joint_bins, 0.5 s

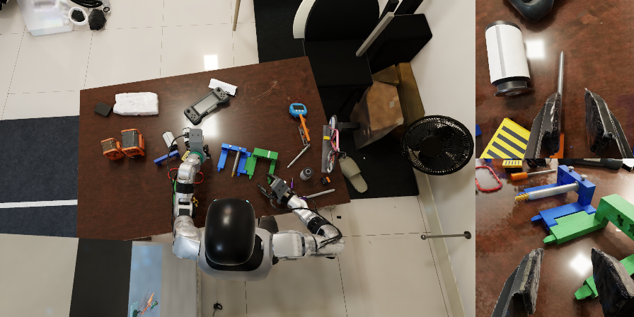R joints -10 -57 47 0 39 -27 13, 244 -103 47, 64 73 -25, 75 -66 0, 45. L joints -41 21 2 6 -27 68 8, 394 152 35, 70 -10 -71, -12 -99 3, 25. Camera 1 -12 1078, 31 2 -95, 1 -100 -1

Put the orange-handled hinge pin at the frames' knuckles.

128 128 128 128 128 128 128 150 129 128 127 128 129 127 129 77
